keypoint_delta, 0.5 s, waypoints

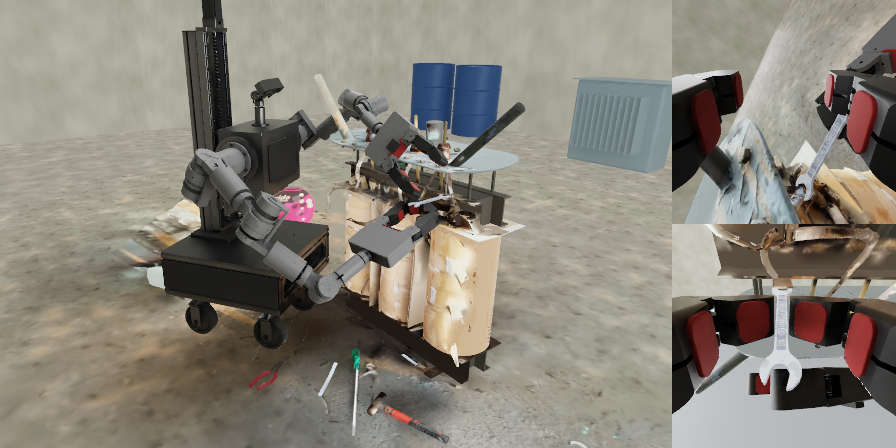R 299 503 1563, 72 -36 60, -64 1 77, 2. L 282 400 1521, 42 33 -85, -55 83 5, 106. Camera 1199, 0 34 94, 100 0 0

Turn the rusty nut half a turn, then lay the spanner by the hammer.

R498500503499500500505499493 L500506500499499500500500500
